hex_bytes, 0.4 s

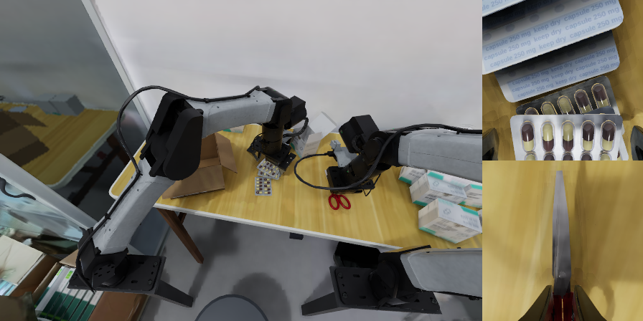R 261 492 307, -5 97 23, 100 3 7, 15. L 84 505 415, 6 100 8, 80 0 -60, 92. Camera 531, -2 76 65, 100 3 0

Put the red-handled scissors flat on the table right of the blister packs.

6BA7618577FF7F97FBFFF800800800800800800113
